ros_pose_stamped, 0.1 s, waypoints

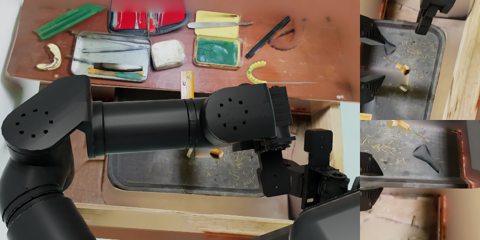R 94 -121 29, 31 17 -94, -27 -93 -26, 20. L 185 -36 178, -3 0 -100, 20 98 -1, 55. Camera 213 135 1056, 6 -8 -100, -34 -94 5
right_pose: {position: {x: 0.0938, y: -0.1215, z: 0.0289}, orientation: {x: -0.972, y: 0.153, z: -0.142, w: 0.109}}
right_gripper: {position: 0.0199}
left_pose: {position: {x: 0.1850, y: -0.0360, z: 0.1775}, orientation: {x: -0.101, y: -0.995, z: 0.001, w: 0.013}}
left_gripper: {position: 0.0550}

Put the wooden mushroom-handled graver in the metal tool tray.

right_pose: {position: {x: 0.0931, y: -0.1222, z: 0.0289}, orientation: {x: -0.972, y: 0.155, z: -0.138, w: 0.109}}
right_gripper: {position: 0.0000}
left_pose: {position: {x: 0.1608, y: -0.0314, z: 0.1330}, orientation: {x: -0.210, y: -0.978, z: -0.005, w: -0.004}}
left_gripper: {position: 0.0561}
